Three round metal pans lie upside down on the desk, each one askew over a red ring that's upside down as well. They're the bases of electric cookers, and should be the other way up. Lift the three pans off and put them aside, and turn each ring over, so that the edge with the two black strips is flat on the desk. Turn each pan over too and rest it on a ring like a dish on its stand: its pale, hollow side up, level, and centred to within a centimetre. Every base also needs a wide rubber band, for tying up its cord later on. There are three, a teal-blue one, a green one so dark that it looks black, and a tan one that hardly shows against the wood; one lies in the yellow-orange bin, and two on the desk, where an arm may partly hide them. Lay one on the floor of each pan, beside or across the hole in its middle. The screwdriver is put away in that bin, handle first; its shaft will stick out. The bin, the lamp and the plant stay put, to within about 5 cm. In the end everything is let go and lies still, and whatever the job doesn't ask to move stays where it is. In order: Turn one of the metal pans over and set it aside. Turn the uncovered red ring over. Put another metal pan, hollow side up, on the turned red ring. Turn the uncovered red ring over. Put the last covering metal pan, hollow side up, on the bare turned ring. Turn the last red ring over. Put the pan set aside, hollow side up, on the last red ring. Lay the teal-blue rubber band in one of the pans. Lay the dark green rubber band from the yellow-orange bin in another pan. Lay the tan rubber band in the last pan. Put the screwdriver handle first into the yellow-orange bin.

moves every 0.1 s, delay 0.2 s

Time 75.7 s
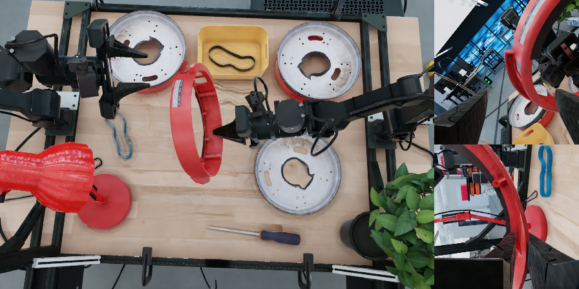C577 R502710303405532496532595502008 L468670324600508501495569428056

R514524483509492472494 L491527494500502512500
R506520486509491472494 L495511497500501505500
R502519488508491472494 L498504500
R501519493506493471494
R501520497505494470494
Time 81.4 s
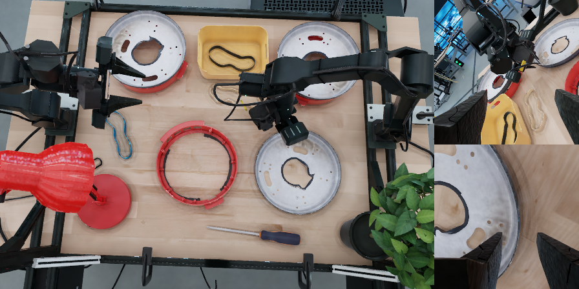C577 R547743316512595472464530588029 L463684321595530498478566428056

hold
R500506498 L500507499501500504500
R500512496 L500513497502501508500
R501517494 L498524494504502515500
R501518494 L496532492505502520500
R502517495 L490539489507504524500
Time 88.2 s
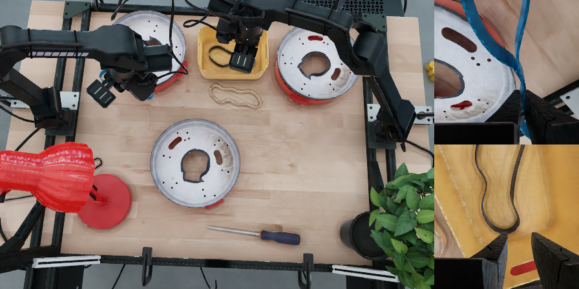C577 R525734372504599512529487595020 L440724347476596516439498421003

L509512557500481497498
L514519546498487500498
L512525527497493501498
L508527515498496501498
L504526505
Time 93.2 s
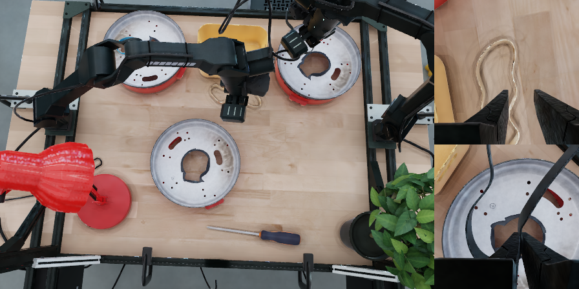C577 R567720369503599516584489553002 L521740335525597494483498401021

R531528477493521496499
R518525486496514497499
R510524492498509499499
R503522497499503500499
R501521499
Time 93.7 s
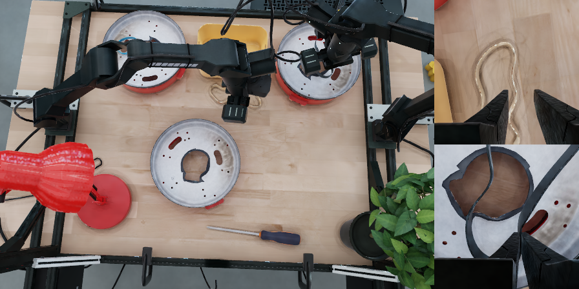C577 R582733357512599504597487522002 L522740335525597494483498401021

R499512501
R500504500
R499499501
hold
hold
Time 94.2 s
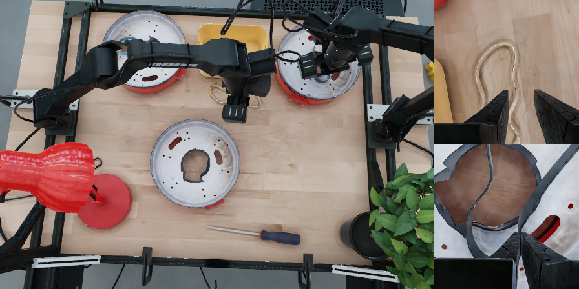C577 R583740357512599503597487520002 L522740335525597494483498401021

hold
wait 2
R500500500500500500515 L504506502500502500500
R500500500500500500515 L507512502500503500500
R500500500500500500512 L508519501
L508523500
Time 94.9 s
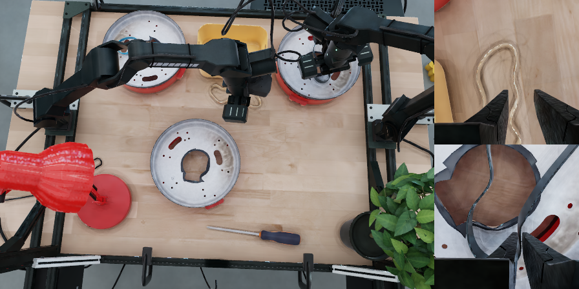C577 R582740357512599503597487521009 L522742336525597494482499402021

R500490499 L507524498
R499480499 L506523499
R496468496 L505517499
R494461493499499500500 L503512500
R489469479497493500532 L501505500
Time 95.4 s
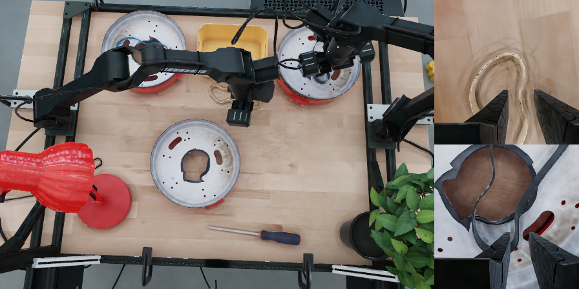C577 R582735356512599503597487521016 L526752336525597494481499402021

R486480466494488499532 L501502499
R483492449492481498521 L500501500500501500480
R483496439491477497500 L500501499500501500480
R488502433491472496500 L499502500500500500490
R490505433491471496500 L500500499
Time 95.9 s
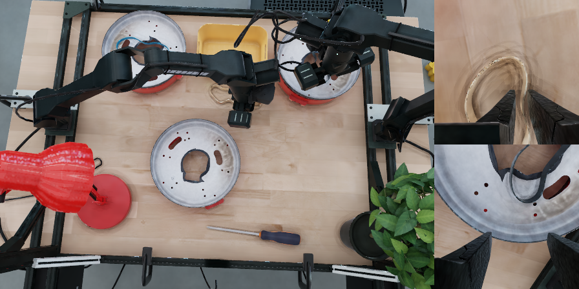C577 R575724341514599498590488541047 L526754335525597494481499402007

R492508433491470496500
R492508432491470496500
R487507433491473497500 L498491498
R482506433492474498500 L496482496
R477506435492479499500 L491469491
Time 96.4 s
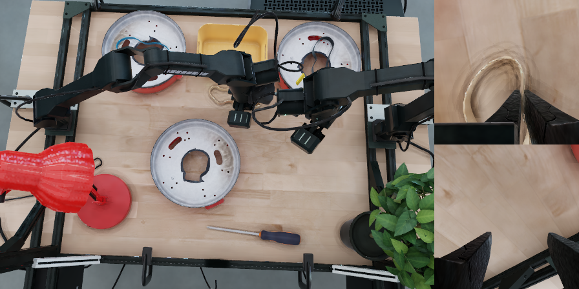C577 R570726308524597492559492581048 L526754335525597494481499402003

R475506436492482499500 L488460487
R471506437491486499500 L484455480499499500499
R469507437492488500500 L482453473498498500499
R468509439492491500500 L477452469498497499499
R468510440492493500500 L473450468499496498499
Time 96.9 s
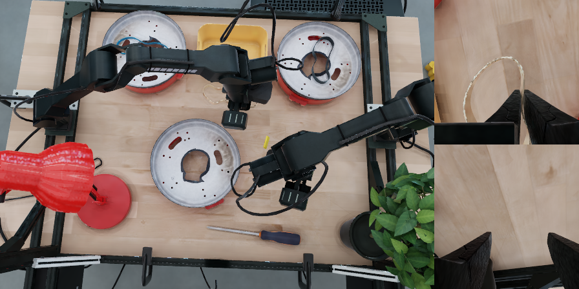C577 R556730276529595487529504596048 L521737329525597493481498402003

R469512445492495500500 L470456466499494496498
R472513449492496500500 L469463466500492494498
R478511464494498500500 L474486463500492495498
R485509476496499500500 L481504462500493496498
R493505489 L486524456500495501498
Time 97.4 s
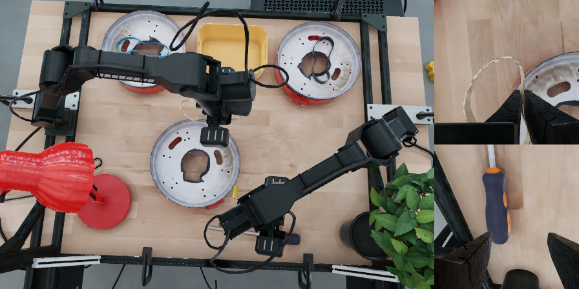C577 R541736249530593478519517597048 L508715312532595494490497401003

R498502496 L488533450500497504498
L491536457500499506498
L492535466500500506498
L496529480500500504498
L498526487
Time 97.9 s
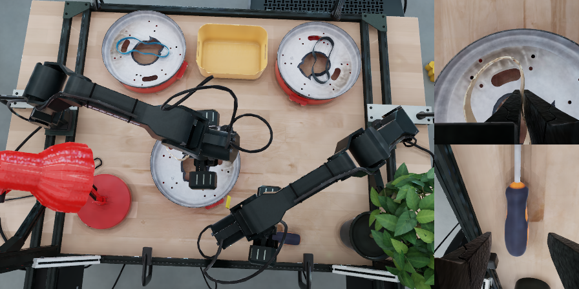C577 R538738245530592476518520596048 L500727291528596497496498400003

L500523493
L501522496
L500513498
L499505500
hold
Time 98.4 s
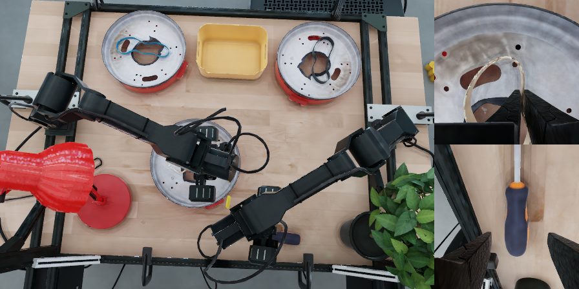C577 R538738245531592476518519596048 L499739285526597497495498400003

hold
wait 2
R507504498 L500500500500500501515
R515509498 L500501499500500501515
R515517495 L501500500500500500511
R511522493 L501500500
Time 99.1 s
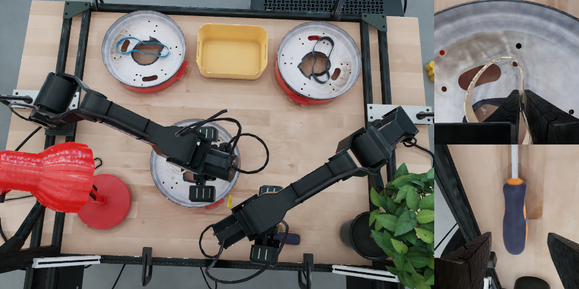C577 R540739245531592476519519596048 L499740285525597497496498400010

R509525493 L497490500
R508526493 L494480501
R506519494 L490468502
R504513496 L488463505498500499500
R501506499 L485467517493498494540
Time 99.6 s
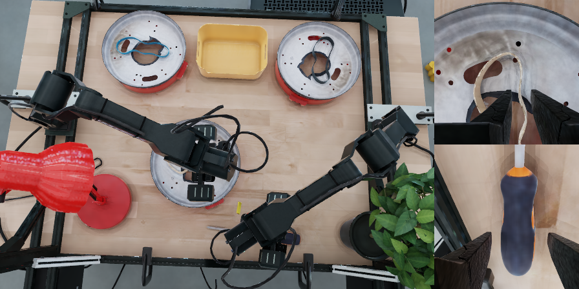C577 R546750241531592476519519596048 L498735286525597497496498400016

R500502500 L483475528489497489540
R499501501500501500460 L473475528488496482540
R500501500500501500460 L466469522488496476532
R500500500500501500465 L460463514490495472520
R500500500500500500469 L460459510491494471509
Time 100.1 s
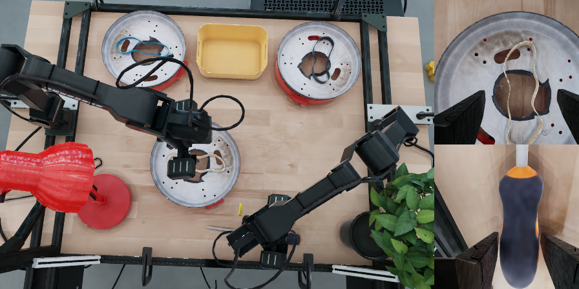C577 R547753241531592476519519596034 L488719296543589485499484401065

R500500500500500500469 L461454510492495470500
R499500500500500500469 L463453514493495470500
R500491503 L466455518496495472500
R500481506 L468458520497496473500
R500467512499499501490 L476469517499497480500
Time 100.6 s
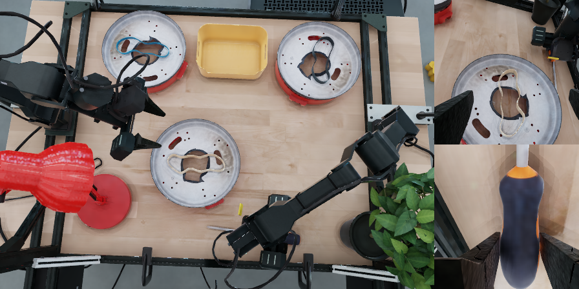C577 R546753241531592476520519596032 L470696303582553479495470405079

R500460516498498502490 L484478513501498487500
R497453525496495505490 L493489506501499494500
R496450532494493508490 L498497502
R495449539493492510490
R495449543493492512490
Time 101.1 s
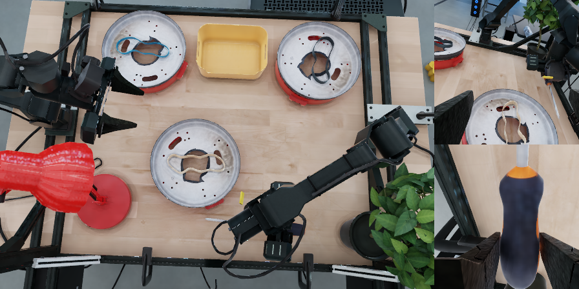C577 R546735249528592473515523596032 L462684309594530482492470405079

R494451547495495513490
R493454549497497514490
R487460552501501515490
R481465554503504516490
R472475556506509514490
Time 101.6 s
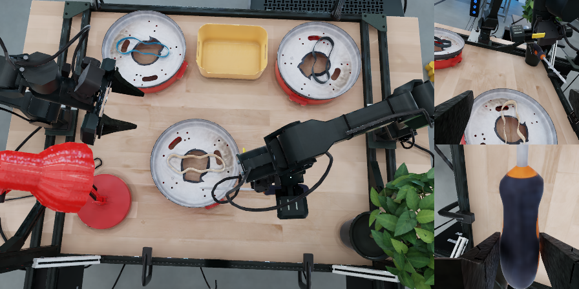C577 R542710271510594467500533594032 L462684309594530482491470405079

R466484556507511512490
R463496556508512509490
R462503556509512507490
R464510557508510504490
R466514558508509502490
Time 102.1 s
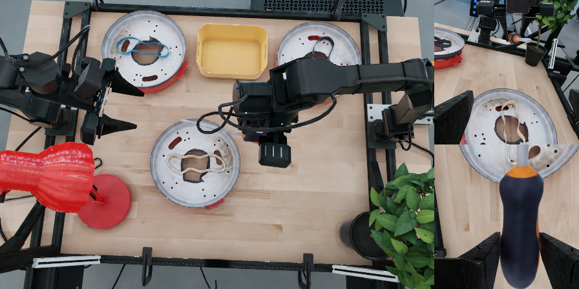C577 R528701299486597478510523597032 L462684309594530482491470405079

R472519559507507501490
R476522559507505500490
R482525560507503498490
R486526561506502498490
R493529560505501497490
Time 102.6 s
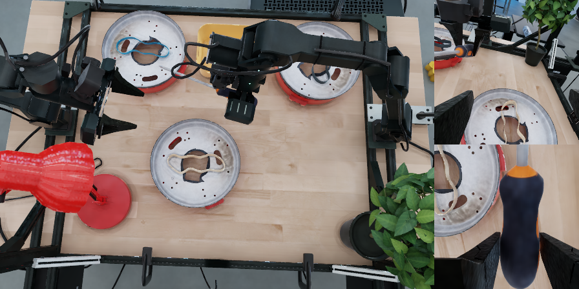C577 R514711329483598492522511597032 L462684309594530482491470405079

R497531561505500496490
R504532559504498495490
R508533558503497495490
R509532547501497496490
R509530536501497497490
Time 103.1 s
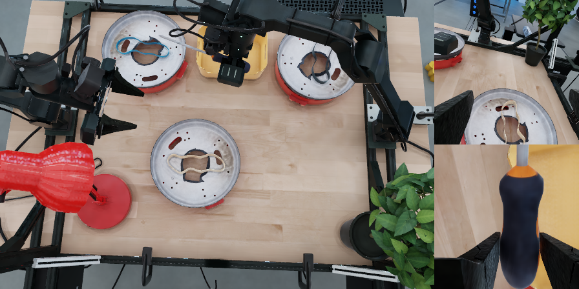C577 R513726359489599500522503598032 L462684309594530482491470405079

R507527521500498498490
R505526512
R503523505
R503521502
R501512501
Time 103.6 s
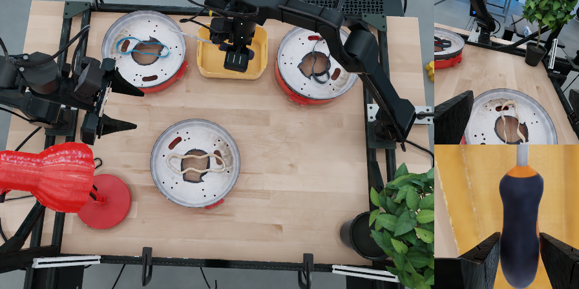C577 R517741372493600499519502598032 L462684309594530482491470405079

R501503501
R500498500
hold
hold
hold
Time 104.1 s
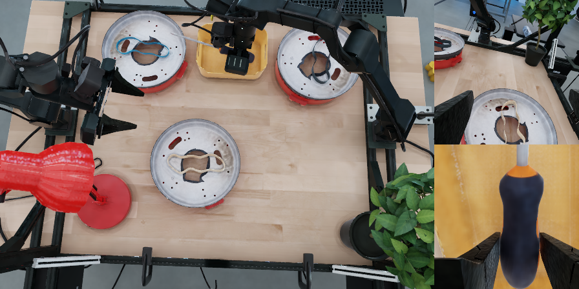C577 R518745372493600499519502598032 L462684309594530482491470405079

R499500499501499500514
R499501500501499500513
R500500500500500499511
hold
R501491500
R501483501
R503469499
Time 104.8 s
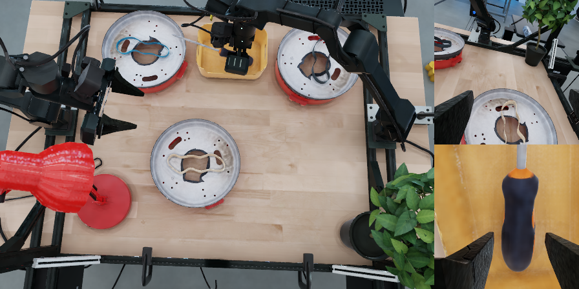C577 R518744372494600500518502598044 L462684309594530482491470405079

R505459499
R506461498502499503536
R507468497504499505536
R510475490507498510524
R511475483509497514506
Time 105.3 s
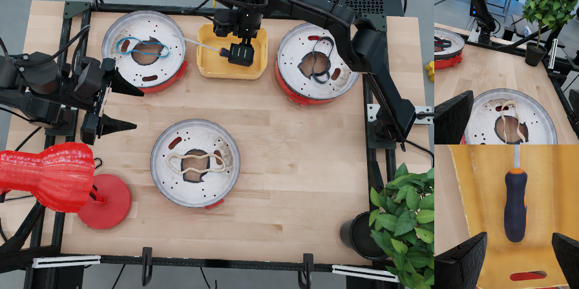C577 R520729372491600501518501598065 L462684309594530482491470405079

R516471472511495520500
R521465465512494523500
R527462460512494526500
R529463460512494526500
R532466461511493526500
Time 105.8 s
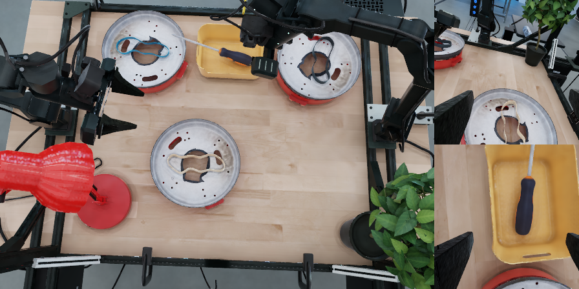C577 R527713359461590517513487598079 L462684309594530482491470405079

R533466462510493526500
R534468464510493526500
R534469466509493526500
R532473472508494524500
R529476476507494523500
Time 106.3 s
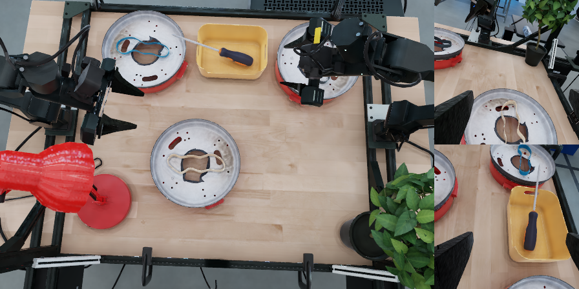C577 R543695340423558525510473596079 L462684309594530482491470405079

R521482483504496517500
R514487489503497511500
R506493495501499505500
R502499499
hold
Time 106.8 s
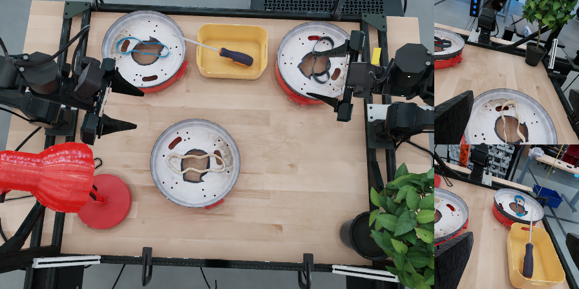C577 R553685331407530523513467594079 L462684309594530482491470405079

hold
hold
hold
hold
hold
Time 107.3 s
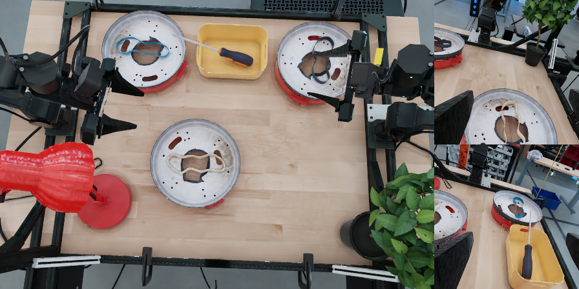C577 R554685331407529523513467594079 L462684309594530482491470405079

hold
hold
hold
hold
hold
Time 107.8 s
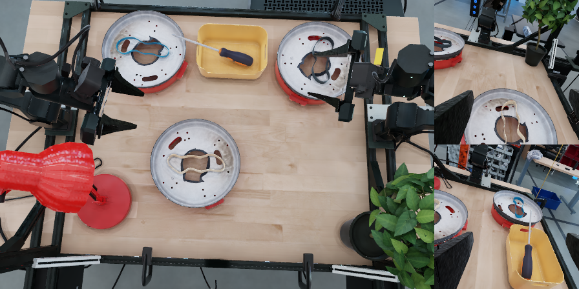C577 R554685331407529523513467594079 L462684309594530482491470405079

hold
hold
hold
hold
hold
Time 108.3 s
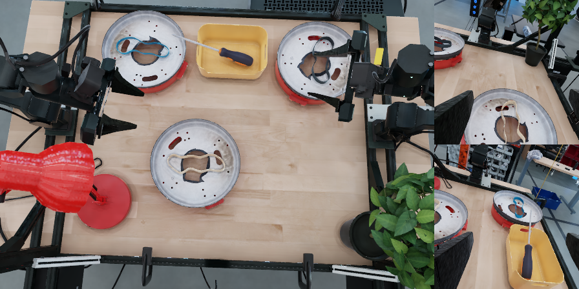C577 R554685331407529523513467594079 L462684309594530482491470405079

done
